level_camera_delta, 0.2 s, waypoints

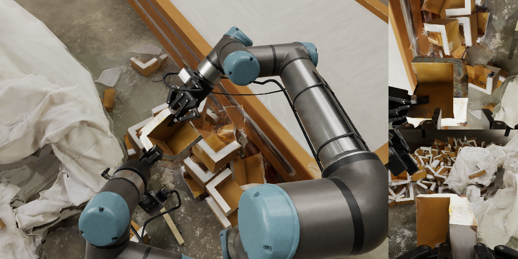R -77 735 475, -64 66 -40, -54 -1 84, 21. L -126 698 334, 7 70 71, -74 52 -43, 55. Camera 1257, 0 86 51, 100 0 0

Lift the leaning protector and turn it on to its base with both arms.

R500500500500500500479 L500514513499499500501
